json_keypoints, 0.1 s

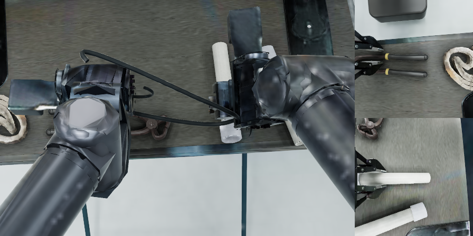R 540 -97 19, 31 10 -94, 2 -100 -10, 26. L 506 96 22, 7 -1 -100, 99 -9 8, 23. Camera 142 11 925, 39 -2 -92, -6 -100 0
{"right": {"points": [502.4, -108.6, 132.0, 539.6, -73.8, 20.9, 540.5, -119.9, 16.4]}, "left": {"points": [497.2, 97.4, 142.0, 527.3, 94.3, 24.0, 485.0, 98.1, 20.7]}}

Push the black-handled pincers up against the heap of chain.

{"right": {"points": [502.3, -106.6, 133.4, 540.2, -84.2, 21.3, 540.6, -104.1, 19.2]}, "left": {"points": [497.2, 97.4, 142.0, 527.0, 94.3, 23.9, 485.4, 98.1, 20.8]}}
